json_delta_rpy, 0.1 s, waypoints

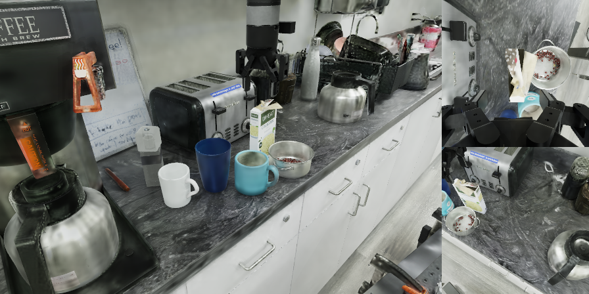R 577 195 214, 0 0 -100, -94 -33 0, 72. Camera 37 636 438, 75 -44 -49, -52 -85 -3

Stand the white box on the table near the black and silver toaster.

{"arm": {"position": {"x": -1.2, "y": -1.6, "z": -56.2}, "rotation": {"roll": 0.0, "pitch": 0.1, "yaw": -1.3}, "grip": 0.85}}
